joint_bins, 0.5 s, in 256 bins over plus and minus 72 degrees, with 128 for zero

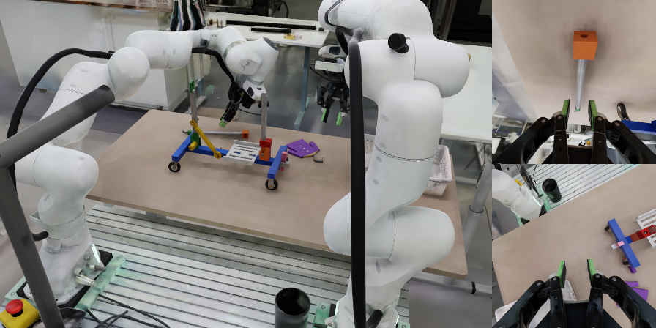R joints 11 5 3 -100 14 76 -142, 423 -239 232, -53 12 -84, 36 93 -10, 37. L joints -2 53 -49 -64 55 78 35, 627 167 61, -9 48 -87, -98 -20 -1, 30. Camera -731 -326 829, 80 24 -55, 29 -96 0

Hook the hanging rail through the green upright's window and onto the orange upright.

128 128 128 128 128 128 128 115 131 128 129 123 128 132 128 92
